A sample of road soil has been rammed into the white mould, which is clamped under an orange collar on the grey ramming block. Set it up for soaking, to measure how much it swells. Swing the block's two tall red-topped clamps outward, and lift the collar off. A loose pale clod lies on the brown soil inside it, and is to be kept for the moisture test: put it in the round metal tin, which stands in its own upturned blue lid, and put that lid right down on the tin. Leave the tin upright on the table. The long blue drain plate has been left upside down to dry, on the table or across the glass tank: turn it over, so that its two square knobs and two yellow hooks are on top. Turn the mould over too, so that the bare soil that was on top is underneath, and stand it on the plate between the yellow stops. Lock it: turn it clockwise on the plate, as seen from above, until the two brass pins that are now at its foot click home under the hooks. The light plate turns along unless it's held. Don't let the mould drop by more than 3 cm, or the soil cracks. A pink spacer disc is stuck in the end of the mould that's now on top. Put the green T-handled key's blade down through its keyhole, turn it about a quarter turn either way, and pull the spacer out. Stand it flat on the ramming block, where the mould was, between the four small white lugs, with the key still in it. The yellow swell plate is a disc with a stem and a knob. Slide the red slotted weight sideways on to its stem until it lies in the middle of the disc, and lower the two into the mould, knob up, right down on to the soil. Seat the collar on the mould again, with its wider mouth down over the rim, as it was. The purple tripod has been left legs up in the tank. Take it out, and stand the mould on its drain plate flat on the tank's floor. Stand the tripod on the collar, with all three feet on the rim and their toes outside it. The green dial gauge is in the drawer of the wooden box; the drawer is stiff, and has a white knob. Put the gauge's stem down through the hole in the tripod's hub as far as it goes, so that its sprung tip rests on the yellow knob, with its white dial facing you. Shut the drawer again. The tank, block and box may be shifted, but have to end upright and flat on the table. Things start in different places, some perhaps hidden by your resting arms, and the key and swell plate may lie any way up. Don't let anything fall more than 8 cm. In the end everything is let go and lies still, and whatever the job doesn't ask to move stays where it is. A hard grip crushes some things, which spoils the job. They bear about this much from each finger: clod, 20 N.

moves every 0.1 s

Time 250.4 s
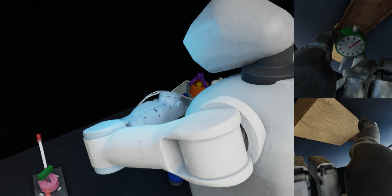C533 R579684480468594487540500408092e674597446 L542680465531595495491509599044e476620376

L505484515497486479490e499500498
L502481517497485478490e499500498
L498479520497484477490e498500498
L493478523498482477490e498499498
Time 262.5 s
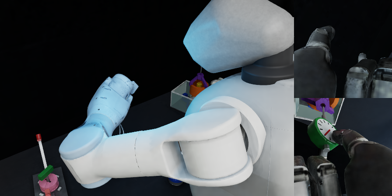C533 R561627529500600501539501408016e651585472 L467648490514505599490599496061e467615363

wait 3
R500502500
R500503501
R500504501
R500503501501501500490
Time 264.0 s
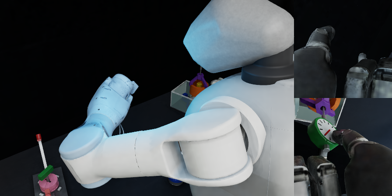C533 R560631529500600502538502408016e651586472 L467648490514505599490599496061e467615363

R501504501
R500504500
R500504500
R500503500
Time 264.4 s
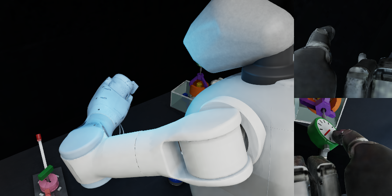C533 R560633529500600502538502408016e651586472 L467648490514505599490599496061e467615363

R500503500
R500504501
R501504501
R501504500
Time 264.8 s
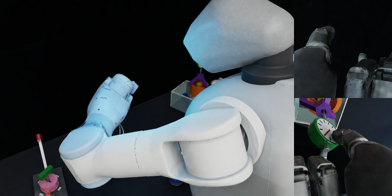C533 R560634529500600502538502408016e651586472 L467648490514505599490599496061e467615363

R500504500
R500504500
R500503501
R500503501
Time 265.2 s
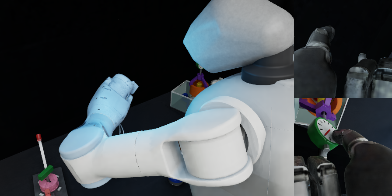C533 R560636529500600502538502408016e651586472 L467648490514505599490599496061e467615363

R500503500
R500503500
R500503500
R500503500
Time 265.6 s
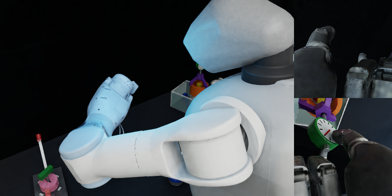C533 R560637529500600502538502408016e651587472 L467648490514505599490599496061e467615363

R500504500
R500504501
R500504501
R500503500
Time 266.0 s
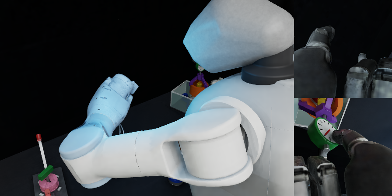C533 R560638529500600502538502408016e650587472 L467648490514505599490599496061e467615363

R500503500
R500504500
R500504500
R500504501
